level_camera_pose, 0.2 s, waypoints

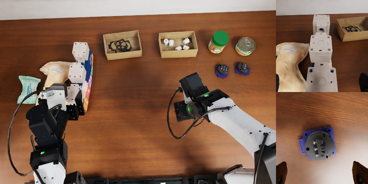R 178 836 252, -4 98 21, 98 0 20, 74. L -247 717 277, 2 42 91, 100 0 -2, 88. Camera 900, -1 93 36, 100 1 0
R544709313496598521598500520074 L438679319502542591600500498088

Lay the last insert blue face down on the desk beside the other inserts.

R544708313495598522598501520075 L438679319502542591600499498089
